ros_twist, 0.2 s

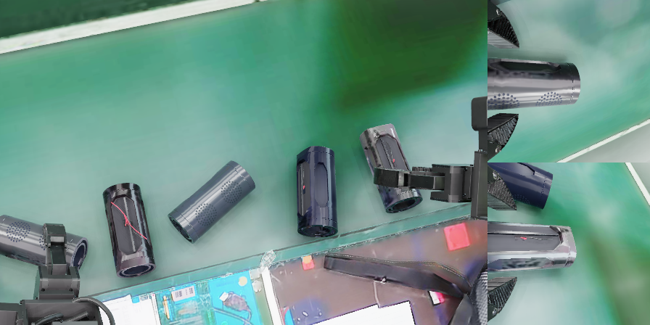R 478 -342 42, 55 37 -75, -3 -89 -46, 81. L 503 239 40, 74 16 -65, 65 -41 64, 80. Camera 156 15 976, 40 -12 -91, -28 -96 0

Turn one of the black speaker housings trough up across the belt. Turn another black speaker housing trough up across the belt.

right_twist: {linear: {x: -0.076, y: -0.013, z: 0.115}, angular: {x: -0.19, y: -0.01, z: -0.07}}
right_gripper: {position: 0.081}
left_twist: {linear: {x: 0.007, y: 0.004, z: -0.012}, angular: {x: 0.00, y: 0.01, z: 0.01}}
left_gripper: {position: 0.042}
